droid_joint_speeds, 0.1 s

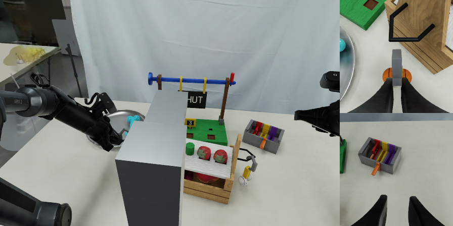R joints -30 56 -45 0 36 -1, 288 -294 268, 75 -4 -66, -5 -100 0, 21. L joints 11 75 -38 -45 49 93, 272 233 140, 42 -44 -80, -75 -66 -4, 7. Camera -176 -22 566, 81 17 -56, 20 -98 0

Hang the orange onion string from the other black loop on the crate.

[0.00, 0.01, 0.03, -0.01, -0.04, 0.01, 0.78, 0.02, 0.00, -0.01, 0.01, 0.02, 0.00, 1.00]
